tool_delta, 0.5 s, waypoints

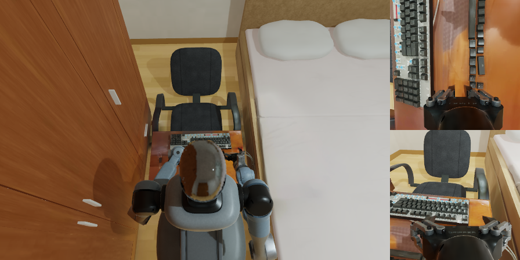R 215 1386 578, -14 60 79, 99 2 16, 104. L -115 1463 533, -3 97 25, 4 25 -97, 21. Camera 1526, -1 89 46, 100 1 0

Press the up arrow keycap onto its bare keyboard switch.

L491556526491503503499
